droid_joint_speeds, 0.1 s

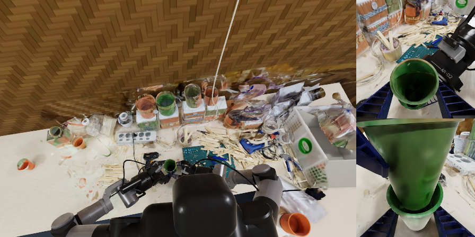R joints -46 -39 94 -82 130 25 85, 299 67 46, 29 92 -26, 96 -30 0, 55. L joints -8 65 -47 -124 40 7 89, 298 65 137, 47 -77 -43, -84 -54 5, 65. Camera 53 30 1275, 42 -3 -91, -9 -100 -1

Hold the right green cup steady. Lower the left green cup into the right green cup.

[0.00, 0.00, 0.00, 0.00, 0.00, 0.00, 0.00, 0.57, -0.06, -0.04, -0.10, 0.12, 0.00, -0.09, 0.03, 0.52]
